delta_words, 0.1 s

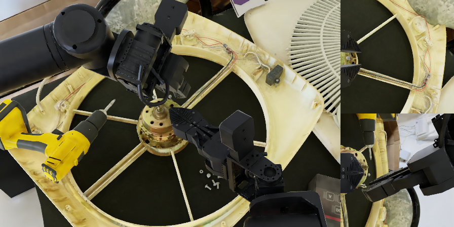R 21 714 383, -63 36 69, 75 4 66, 0. L 14 716 449, 15 94 31, 91 0 -43, 23. Camera 848, 1 88 48, 100 -1 0

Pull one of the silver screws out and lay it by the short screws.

R right 1 down 7 near 2 tipnear 1 L left 1 down 8 near 1 tipaway 0 close 1
